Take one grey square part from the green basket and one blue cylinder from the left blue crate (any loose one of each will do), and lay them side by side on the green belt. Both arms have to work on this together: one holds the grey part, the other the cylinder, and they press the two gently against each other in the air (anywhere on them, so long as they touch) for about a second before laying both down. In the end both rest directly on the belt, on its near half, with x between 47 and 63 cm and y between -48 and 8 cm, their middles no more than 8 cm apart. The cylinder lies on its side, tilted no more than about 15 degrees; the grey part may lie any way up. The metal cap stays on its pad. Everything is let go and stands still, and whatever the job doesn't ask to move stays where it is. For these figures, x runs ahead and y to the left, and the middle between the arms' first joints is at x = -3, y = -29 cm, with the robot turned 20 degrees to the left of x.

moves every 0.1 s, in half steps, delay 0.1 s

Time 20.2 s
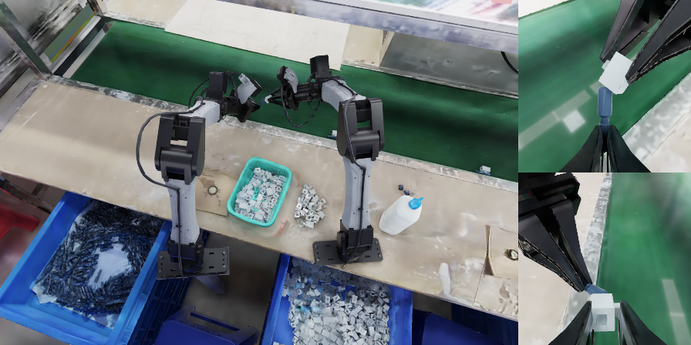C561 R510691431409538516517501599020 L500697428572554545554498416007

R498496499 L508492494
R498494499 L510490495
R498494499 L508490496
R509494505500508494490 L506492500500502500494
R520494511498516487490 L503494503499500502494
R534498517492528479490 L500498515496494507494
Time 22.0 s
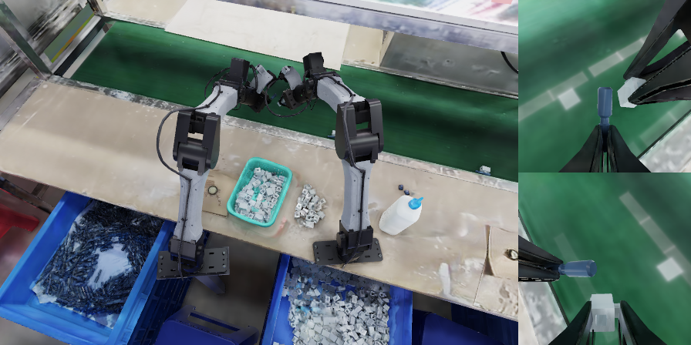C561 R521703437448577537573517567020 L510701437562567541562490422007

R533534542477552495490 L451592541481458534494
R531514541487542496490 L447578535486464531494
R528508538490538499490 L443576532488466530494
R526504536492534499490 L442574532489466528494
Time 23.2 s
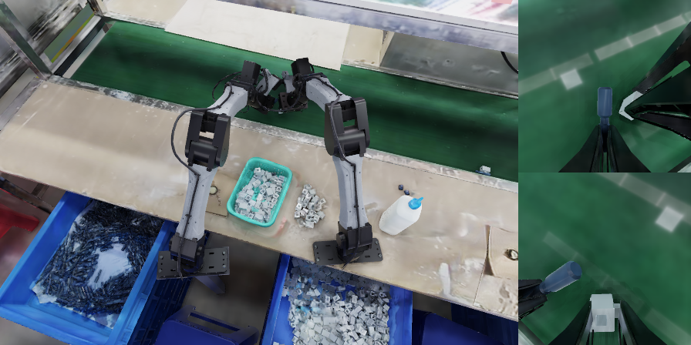C561 R522717440464587533591525533020 L513711441552575540571488431007

R520494530506506500490 L441572515492476525494
R520492530506506500490 L441570515492478525494
R520492530508506501490 L441568515492478525494
R520492530509504499490 L441568515492478525494
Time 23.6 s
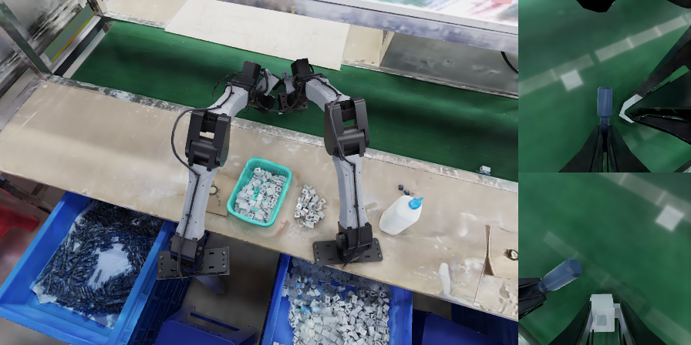C561 R522717440464587533591525533020 L513711441552575541571488431007

R521494526507504498490 L441566515492478525494
R522494522504504499490 L443556515495478523494
R517494518 L451532516498482520494
R513494511 L462512515501486517494
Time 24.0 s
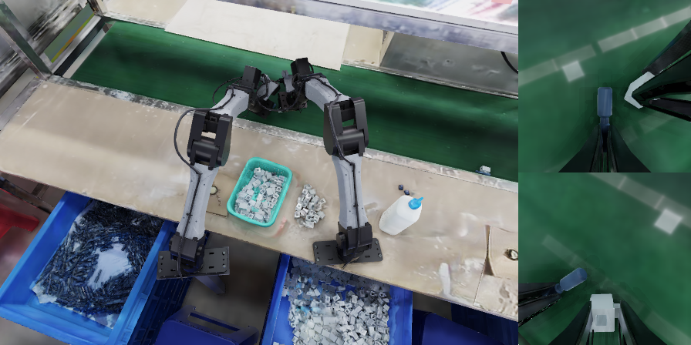C561 R522717442464587535591525533020 L511718441547579539574488434007

R512494508 L470504515504488514494
R507494504 L476500515505490510494
R501496503 L482500511504494506494
L484500510503496505494
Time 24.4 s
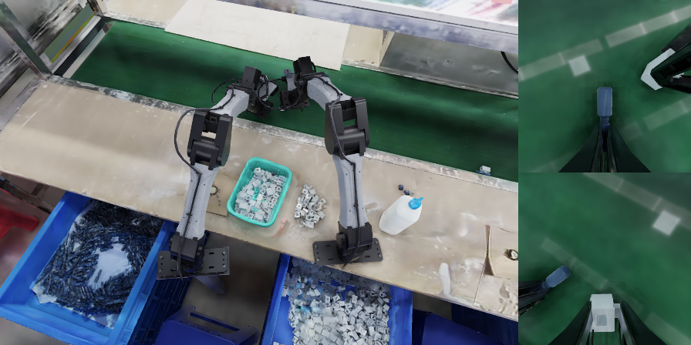C561 R524717443464586536592525532020 L509719441543581540576491436007

L487500508503496505494
L489500507
L497500503
hold
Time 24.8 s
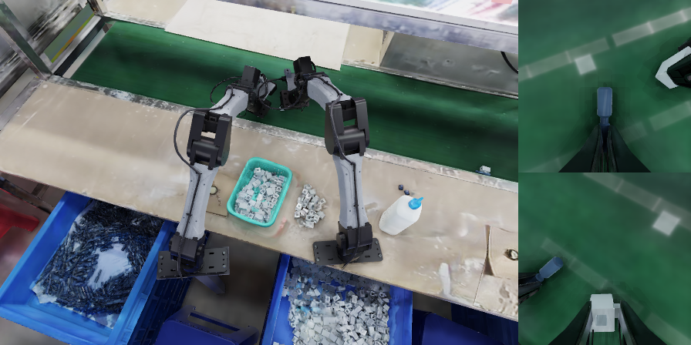C561 R524716443464586536592524532020 L507719443539582542578495438007

L505500497
L507500498
L505500497
L505500497
L505500497
L505500497
L505500497
L505500497
R500498500500500500515 L505500497499502497515
R500498500500500500515 L503500497499502497515
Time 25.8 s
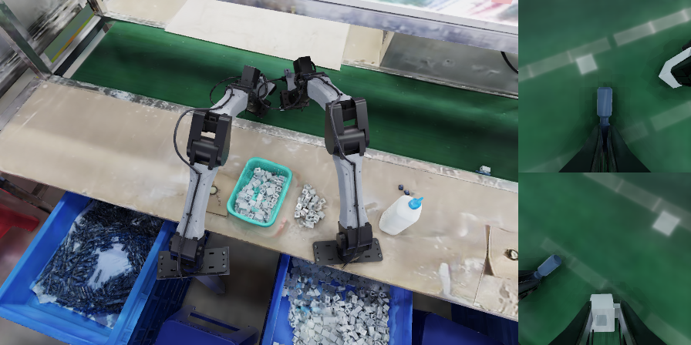C561 R524716443464586536592524532021 L506719443539582543578495438008

R500498500500500500512 L503500499499502497511
hold
hold
hold
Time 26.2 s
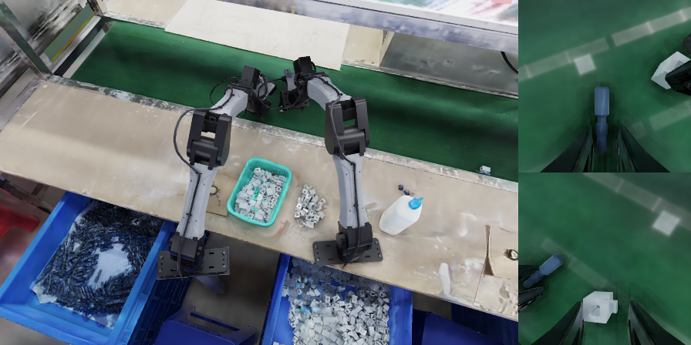C561 R524717443464586536592524532034 L507720443540582542578494438021

R500484500502500501500 L502484501503500499500
R500470500506500502500 L500470500504500499500
R499440502512500502500 L500440500509500497500
R499412502518500504500 L500412500514500496500
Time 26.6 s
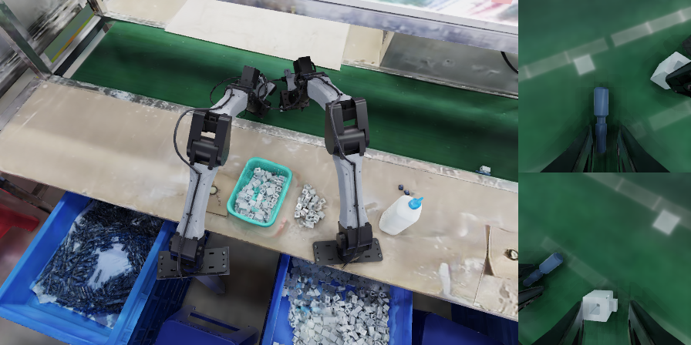C561 R524717443465586536592524532034 L507720442540582542578494437021

R507384492516500503500 L490386493514500496500
R517370480514500502500 L477362486514500496500
R525380468510500501500 L462364475511500497500
R533394464510500503500 L452380468509500499500
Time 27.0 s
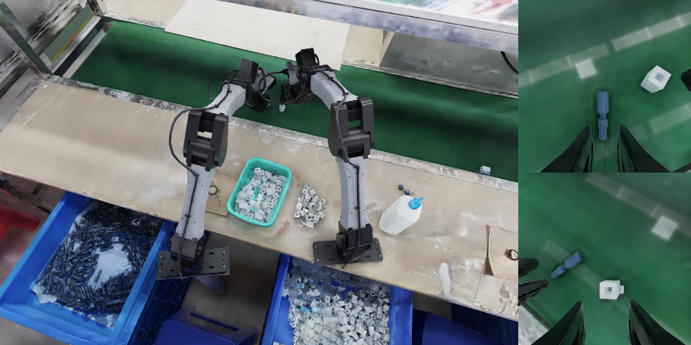C561 R524704441464585539591524533034 L505709442541580545578495437021

R534420460506500502500 L455410464
R530440459 L461432464
R516462469 L478452470
R505476478 L491464476
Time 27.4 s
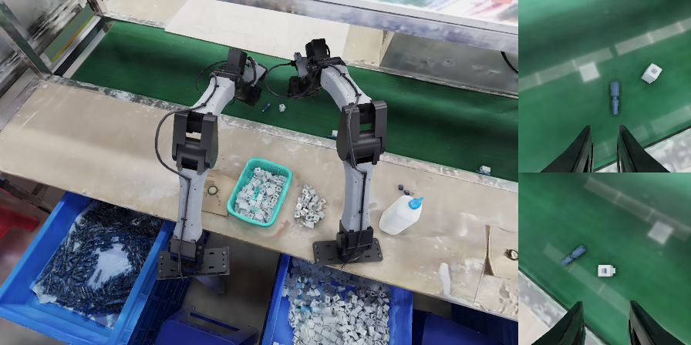C561 R530693438465584542592522533034 L498698440541578547578496438021

R499482483 L498468480
R499482483 L498470480
R499482483 L498470480
R499482483 L500468481
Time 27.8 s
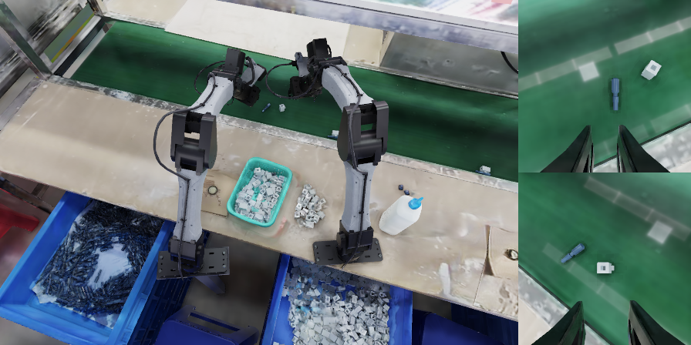C561 R530693437465584541592522533034 L497698439541579546578496437021

R499480489 L499466489
R499484496 L500474494
R501492498 L501492496
L501506496
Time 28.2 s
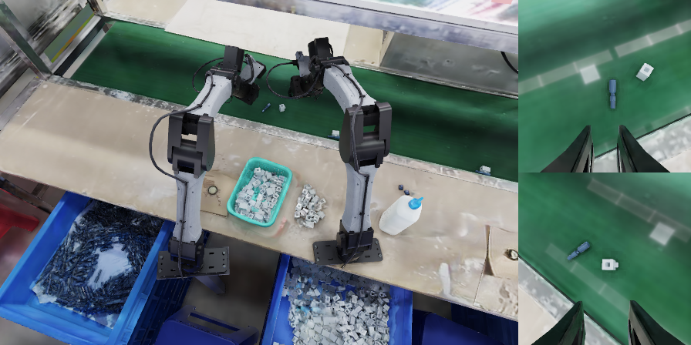C561 R530690435463583542591523534034 L497692437542577548578497437021

R501504498 L501510496
L503508499
L502506501
L502504501
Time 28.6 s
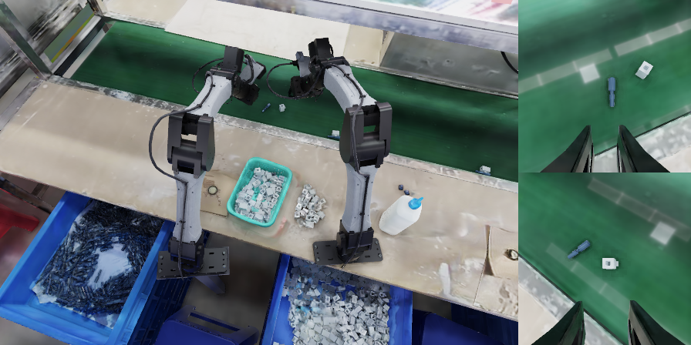C561 R530690435463583542591523534034 L497693437542578547578497437021

L502504501
L502504501
L500504500
hold
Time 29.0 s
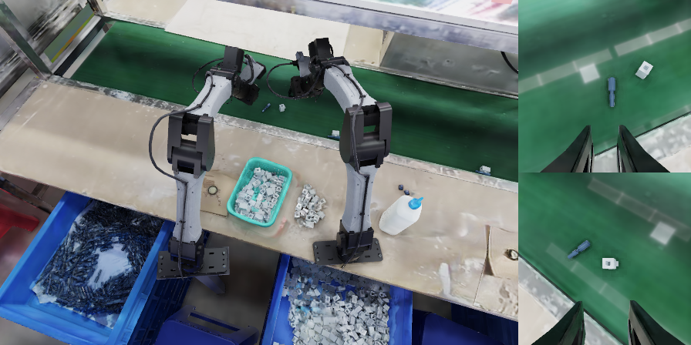C561 R530690435463583542591523534034 L497693437542578547578497437021

hold
hold
hold
hold
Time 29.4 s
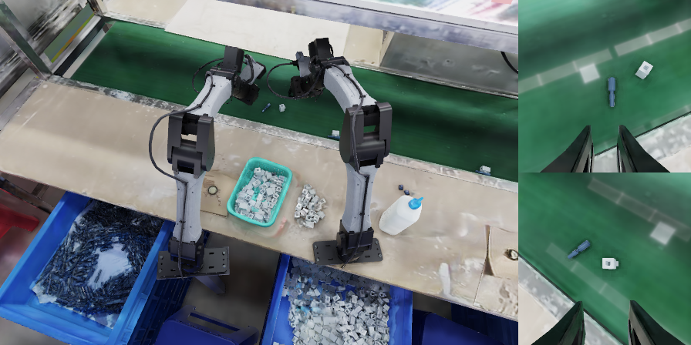C561 R530690435463583542591523534034 L497693437542578547578497437021

hold
hold
hold
hold
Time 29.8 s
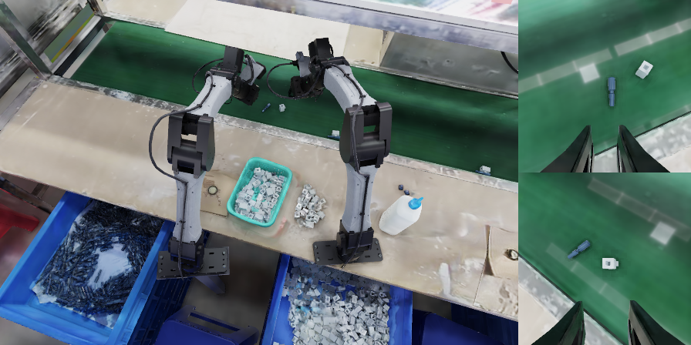C561 R530690435463583542591523534034 L497693437541578547578497437021

done
